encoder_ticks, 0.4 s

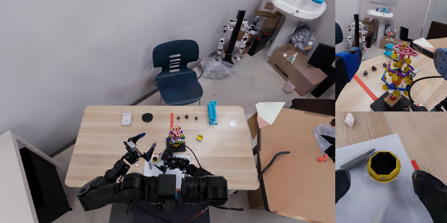R joints 19 8 -59 52 7 21 8, 250 100 42, 29 82 -50, 94 -34 -1, 62. L joints 19 -67 22 108 -50 -15 -39, 276 125 311, 72 -68 16, -69 -71 12, 80. Camera -139 9 1249, 53 2 -85, 1 -100 -2
2262,2142,1379,2635,2128,2291,2144,62,2262,1289,2303,3275,1484,1877,1601,80

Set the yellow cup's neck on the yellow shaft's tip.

2281,2102,1371,2570,2118,2284,2165,63,2262,1289,2303,3275,1484,1877,1601,80
